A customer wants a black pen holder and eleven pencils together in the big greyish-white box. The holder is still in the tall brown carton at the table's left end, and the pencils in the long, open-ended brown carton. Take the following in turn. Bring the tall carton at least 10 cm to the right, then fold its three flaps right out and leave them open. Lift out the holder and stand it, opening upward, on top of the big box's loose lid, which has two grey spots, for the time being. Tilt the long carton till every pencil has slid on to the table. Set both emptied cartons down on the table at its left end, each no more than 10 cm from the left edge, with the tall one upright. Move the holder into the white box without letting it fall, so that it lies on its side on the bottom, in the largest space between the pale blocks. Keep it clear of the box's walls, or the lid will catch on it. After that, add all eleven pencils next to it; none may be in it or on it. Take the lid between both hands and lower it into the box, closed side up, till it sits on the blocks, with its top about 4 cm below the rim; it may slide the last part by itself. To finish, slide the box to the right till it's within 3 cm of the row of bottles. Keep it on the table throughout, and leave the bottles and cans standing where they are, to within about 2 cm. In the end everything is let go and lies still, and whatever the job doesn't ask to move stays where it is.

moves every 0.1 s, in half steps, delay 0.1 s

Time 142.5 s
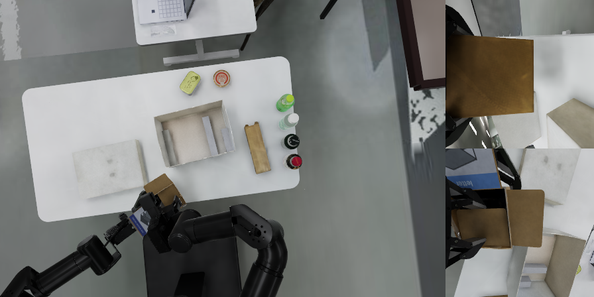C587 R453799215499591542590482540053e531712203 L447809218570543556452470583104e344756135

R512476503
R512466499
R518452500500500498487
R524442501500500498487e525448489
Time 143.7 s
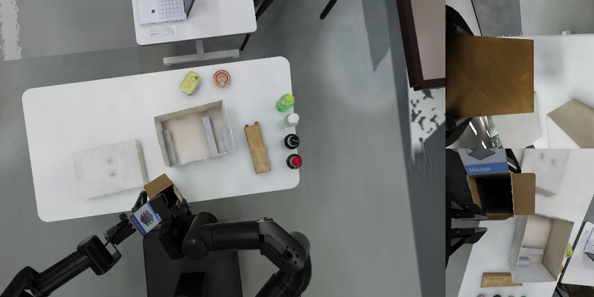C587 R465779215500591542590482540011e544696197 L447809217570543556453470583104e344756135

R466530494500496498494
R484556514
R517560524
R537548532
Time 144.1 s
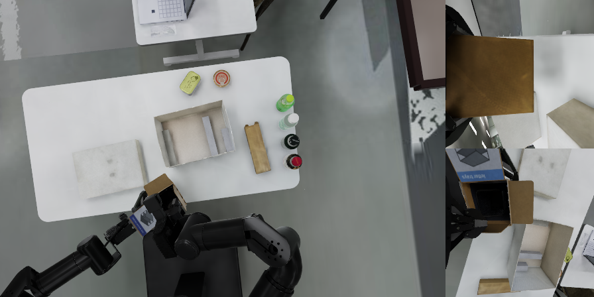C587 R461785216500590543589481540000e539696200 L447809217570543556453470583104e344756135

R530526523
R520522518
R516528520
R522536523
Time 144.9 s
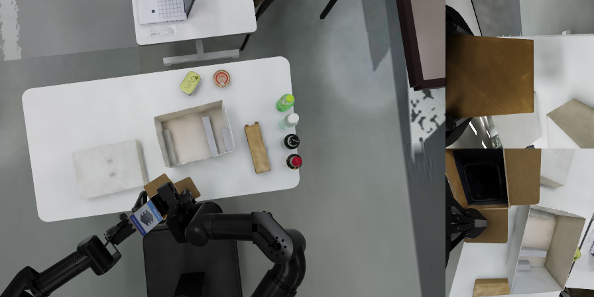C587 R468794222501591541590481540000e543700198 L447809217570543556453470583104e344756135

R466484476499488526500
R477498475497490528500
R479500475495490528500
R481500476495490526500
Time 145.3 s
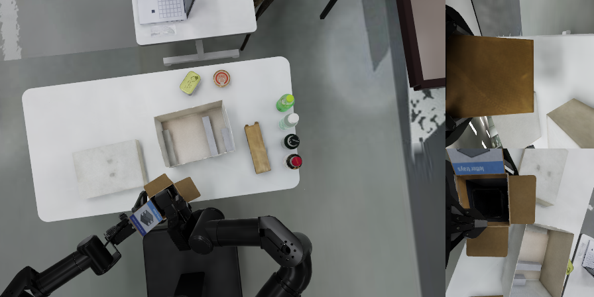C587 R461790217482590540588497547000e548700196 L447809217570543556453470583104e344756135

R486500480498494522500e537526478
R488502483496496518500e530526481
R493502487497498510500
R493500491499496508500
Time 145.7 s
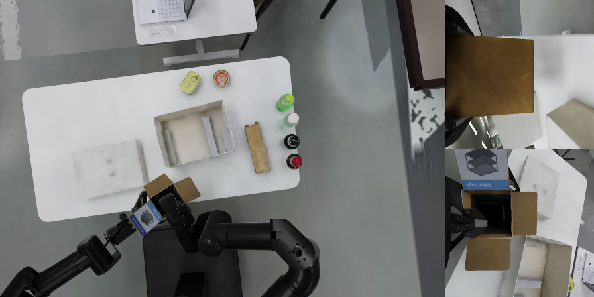C587 R458790214468587537586510550000e554704192 L447809217570543556453470583104e344756135

R489498489499494512500
R489500489499496512500
R491502489499496512500
R491502489497496510500
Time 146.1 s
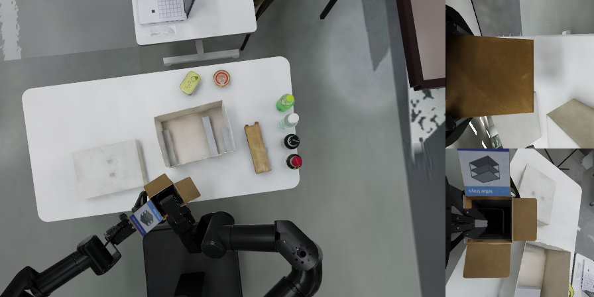C587 R456790212460584536583517553000e556705191 L447809217570543556453470583104e344756135

R497502494
hold
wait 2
R487526507
R478552516498498500500
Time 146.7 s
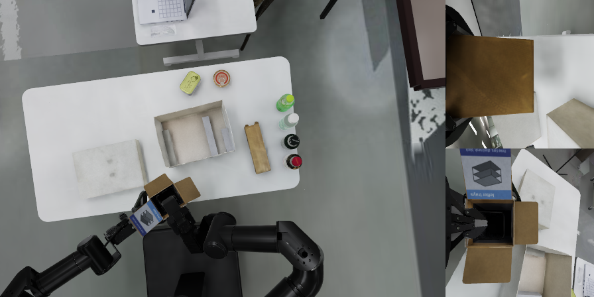C587 R455791212457583535582520554000e557707190 L447809217570543556453470583104e344756135

R474570515
R481548510
R479546508496498498500
R472556517
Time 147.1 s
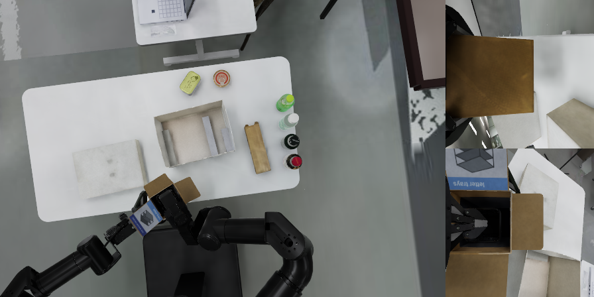C587 R451801215457584533582520554000e550712195 L447809217570543556453470583104e344756135

R472556517e464540516
R472558513e464544512
R468562516
R472552513
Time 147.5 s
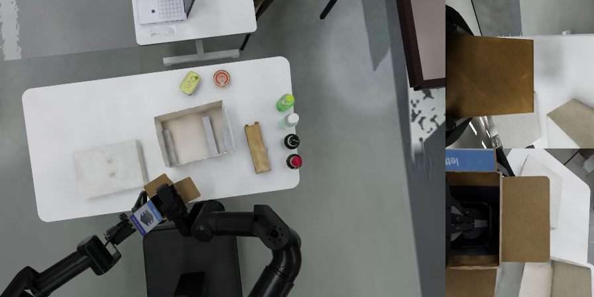C587 R446812219457584533582520554000e543718198 L447809217570543556453470583104e344756135

R485526504500498500532
R494508499500498500532
R498502500500500500524
R498500500500500500507
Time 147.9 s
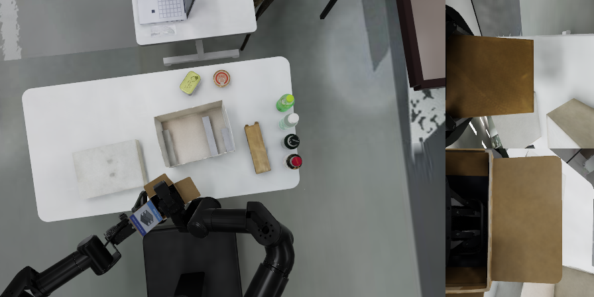C587 R443817220457584532581521554027e539722199 L447809217570544556453470583104e344756135

hold
hold
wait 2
R500500500500500500531
R500500500500500500531
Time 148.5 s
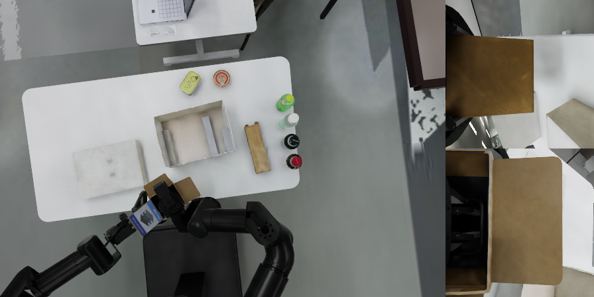C587 R443817220457584532581521554036e539722199 L447809217570544556453470583104e344756135

R500500500500500500520
R502500500500500500508
R502500500500500500508
R500500500500500500508
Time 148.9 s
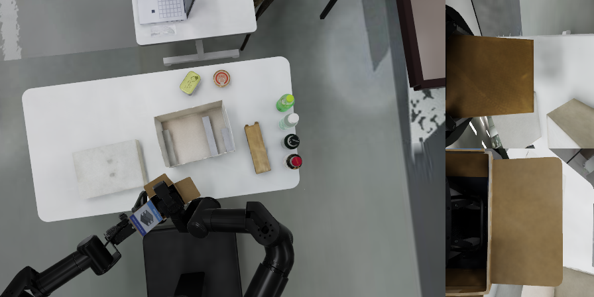C587 R443817220457584532581521554053e539721199 L447809217570543556453470583104e344756135

R500500500500500500508
R502500500500500500508
R502474504500500500508
R503446508500500500509
R509426507502500500508
R518422502502500500508
R523424497502500500509e547472479
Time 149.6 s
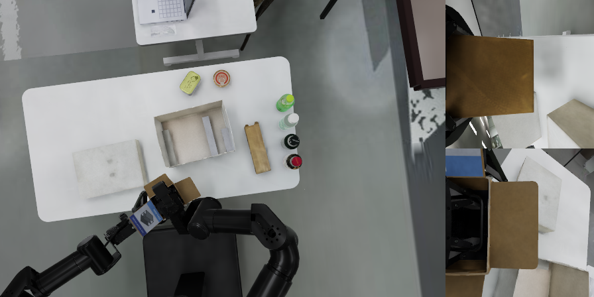C587 R444807220457585531581521554053e543716198 L447809217570543556453470583104e344756135

R514452502504500502508e532488484
R514454500502502502508
R521442492500502500509
R523424497502500502509
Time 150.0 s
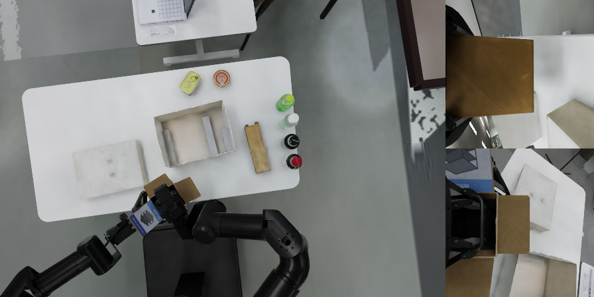C587 R448796218458585531581521554053e549712195 L447809217570543556453470583104e344756135

R516450502502500502508
R516450502502500500508
R521440492502500500509
R523424497504502500508e538480470
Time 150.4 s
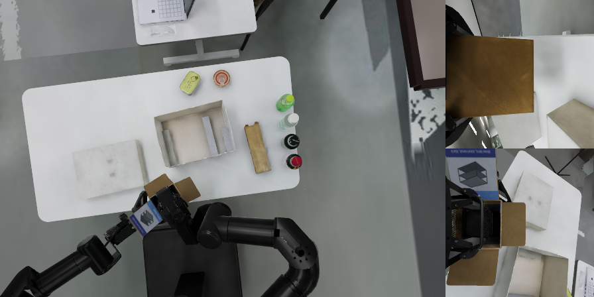C587 R452786216457585531581521555053e555706191 L447809217570543556453470583104e343756135

R516450500502502500508e527492479
R514452500502500502509 L476496485496490496490
R521442492500500500509 L449490470495482489490
R525424497504500500508 L440492457493482487490
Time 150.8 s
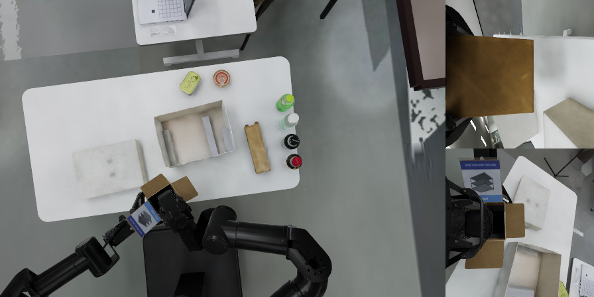C587 R456775215458585531581521554053e560703187 L443808216568542559448472580104e342755133

R516448500504500502508 L463498470493490491490
R488476519498510500509 L463496472495490491490
R464492530493518495509 L449488468495484489490
R450492535493518493508 L436496459491482489490
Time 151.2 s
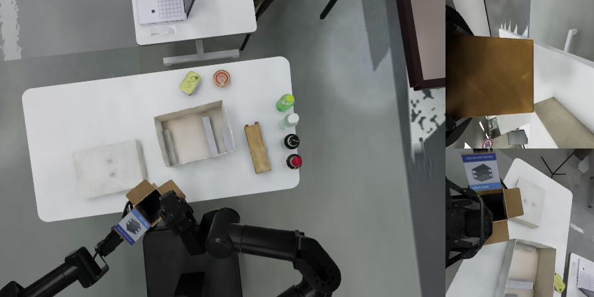C587 R457767216460586532584521549053e561699186 L434806210565539565437479575104e336748125

R464496518494510495508 L461498471495490491490
R465496520494512495509e458506529 L458498477497488494490
R460496530493518495509e448506534 L442492479497484492490
R448496530491520495508 L431496474495482491490
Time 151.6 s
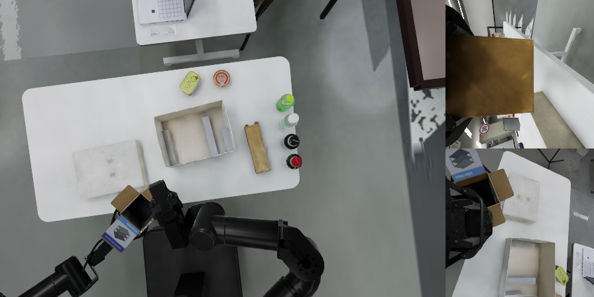C587 R450766222467589532591520538053e552698193 L423805205560537571428486568104e331741119

R466498518494512497508 L456500483497488494490
R464498516496510498509 L455500487498490496490
R461502524493516495509 L440494493501484494490
R453502527493516495508 L424498491500482496490
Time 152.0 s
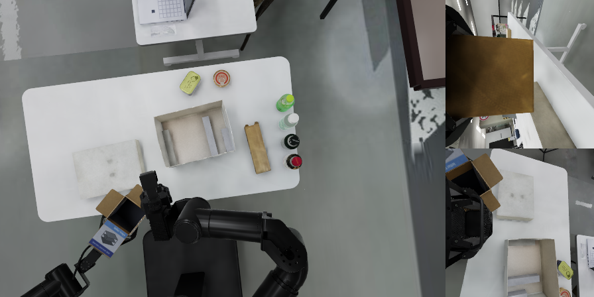C587 R443766227474592531595518526053e542698198 L412803203554534577421490560104e328733116

R466502518494510497508e458522519 L453502491498488498490
R466508514494510497509e460530516 L451502492498488498490
R462518516492512497508 L440494495500484496490
R456518517493514495508 L426498494500482498490
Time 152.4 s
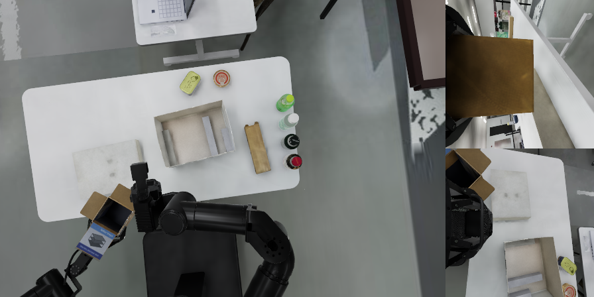C587 R437766232480594529597517515053e532701202 L400802203546532583414492551104e326727114

R468512512496510496509 L450500494500488496490
R469518509496506498509e463526510 L448502494500488496490
R467528510494510497508e459536509 L438498495500484496490
R461538510494510497508 L426498494500482498490
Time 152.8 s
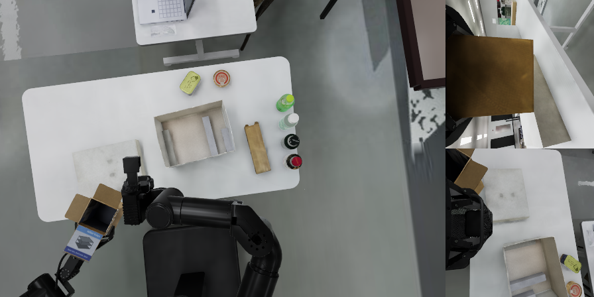C587 R431770236485595527599514507053e524704205 L387800202538530588409494541104e325723113

R471526505496506498509 L452498495500488498490
R473534503496506498509 L452500499500488498490
R469548505496506500508 L439498505500484496490
R464558502496506498508e456548499 L425500506500482496490
